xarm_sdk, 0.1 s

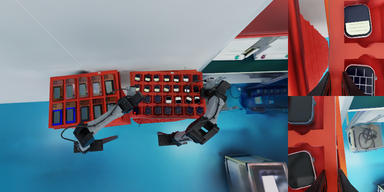R 330 -553 102, 45 -4 -89, -9 -100 0, 18. L 312 -36 104, 45 -3 -89, -9 -100 -1, 18. Camera 100 -109 1063, 22 -1 -97, -7 -100 0
right.set_servo_cartesian([330.1, -553.0, 101.7, -179.8, -26.6, -5.4])
right.set_gripper_position(158)
left.set_servo_cartesian([311.9, -36.0, 103.6, -179.2, -27.1, -5.7])
left.set_gripper_position(154)

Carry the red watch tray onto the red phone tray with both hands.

right.set_servo_cartesian([348.3, -492.6, 171.2, -183.4, -33.1, -6.7])
right.set_gripper_position(27)
left.set_servo_cartesian([325.0, 18.8, 174.2, -186.7, -34.2, -2.9])
left.set_gripper_position(31)
